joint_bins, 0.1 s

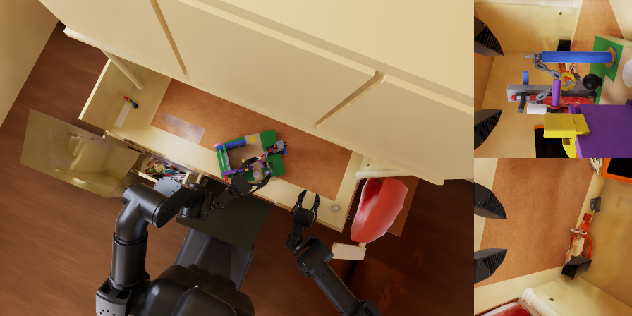R joints -64 -71 91 -127 -81 15 -61, 499 -277 78, 86 -13 -50, 4 -95 32, 40. L joints -124 6 -164 -122 -75 66 -50, 525 -28 200, 86 -48 -17, 49 87 1, 70. Camera 413 46 1126, 11 4 -99, 38 -93 0

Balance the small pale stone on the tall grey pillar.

132 129 128 129 127 120 120 112 128 128 128 128 128 128 128 190
